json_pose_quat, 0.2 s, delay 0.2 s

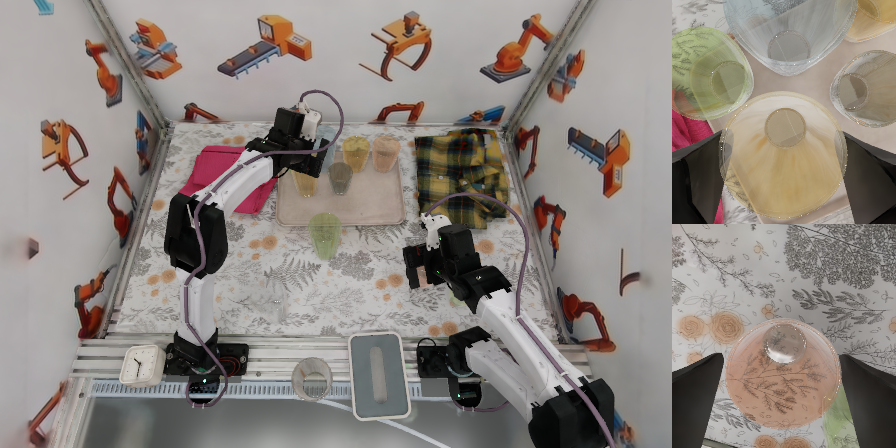R 214 -234 82, 60 20 -77, 32 -95 0, 95. L 505 82 128, 65 -28 -70, -40 -91 -1, 83. Camera -137 -6 946, 48 0 -88, 1 -100 0
{"right": {"position": [0.214, -0.234, 0.082], "rotation": [0.055, -0.929, -0.152, -0.332], "gripper": 0.095}, "left": {"position": [0.505, 0.082, 0.128], "rotation": [0.077, 0.903, -0.192, 0.378], "gripper": 0.083}}

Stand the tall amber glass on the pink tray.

{"right": {"rotation": [0.054, -0.929, -0.152, -0.332]}, "left": {"position": [0.507, 0.081, 0.129], "rotation": [0.078, 0.900, -0.191, 0.383], "gripper": 0.042}}
